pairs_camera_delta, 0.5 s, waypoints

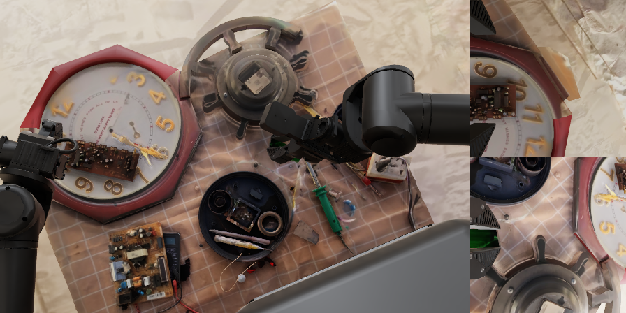R 93 -26 926, -36 5 93, 35 -92 19, 25. L -394 19 879, -24 13 96, 21 -96 19, 108. Camera 992, 0 -19 -98

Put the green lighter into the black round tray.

R: position x=-42 y=+61 z=-1 rotation rx=-3.8 ry=+10.1 rz=+6.5 grip=-12 | L: position x=+0 y=+0 z=+0 rotation rx=+0.0 ry=+0.0 rz=+0.0
